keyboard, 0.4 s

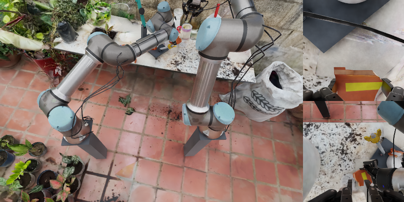R 254 679 1006, -12 99 -3, -97 -11 21, 25. L 199 902 1062, 37 92 10, -9 -7 99, 81. Camera 947, 2 87 49, 100 -2 0

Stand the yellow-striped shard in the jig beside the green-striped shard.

R> a15 r14 s9 k10 e35 j5 x1 L> a29 r87 s35 i20 e19 l3 x40
